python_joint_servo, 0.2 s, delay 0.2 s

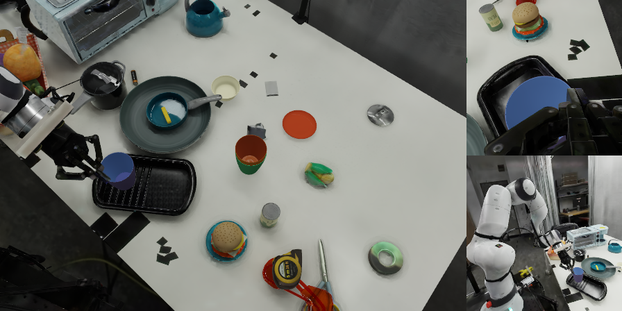R joints 31 30 -12 -129 -47 118 -8, 420 -27 120, -13 -81 -58, -94 29 -19, 4. Camera 192 -431 929, 43 17 -88, 39 -92 1
arm.servo_j([0.539, 0.531, -0.203, -2.258, -0.821, 2.060, -0.148])
arm.gripper.move(0.004)

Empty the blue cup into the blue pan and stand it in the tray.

arm.servo_j([0.529, 0.619, -0.203, -2.215, -0.825, 2.112, -0.123])
arm.gripper.move(0.000)
